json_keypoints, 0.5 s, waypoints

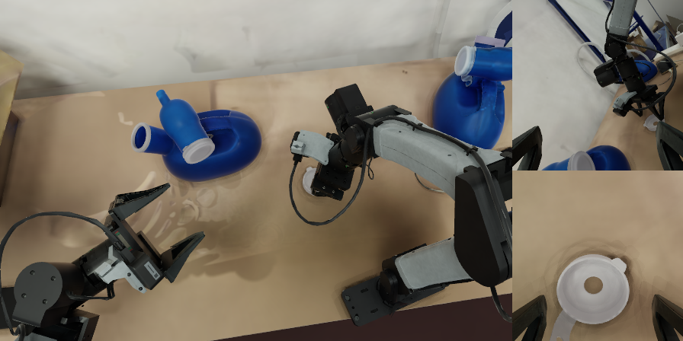R 265 -274 39, 16 20 -97, 77 -64 -1, 83. L 207 26 253, 22 -96 15, -75 -26 -61, 88. Camera 3 1 803, 38 -17 -91, -36 -93 3
{"right": {"points": [245.6, -297.6, 154.7, 225.1, -240.9, 38.9, 304.0, -307.0, 38.3]}, "left": {"points": [180.4, 141.4, 235.3, 166.3, 11.4, 220.5, 247.2, 40.1, 286.2]}}

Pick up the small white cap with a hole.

{"right": {"points": [245.6, -292.7, 141.6, 224.7, -235.6, 25.8, 304.7, -302.0, 25.3]}, "left": {"points": [179.4, 141.4, 236.8, 165.0, 11.3, 222.1, 246.0, 40.2, 288.5]}}
